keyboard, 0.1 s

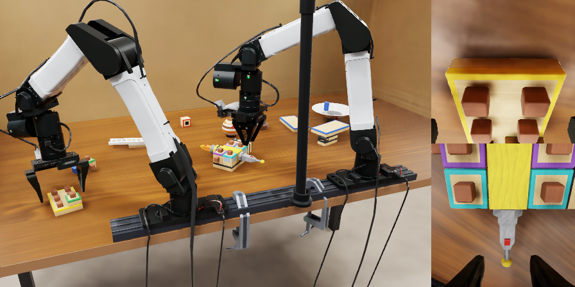R 92 424 996, 0 100 0, 53 0 85, 35. L -381 486 813, 12 97 -21, 85 1 53, 94. Camera 517, 0 40 92, 100 1 0

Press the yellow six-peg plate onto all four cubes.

L> f1
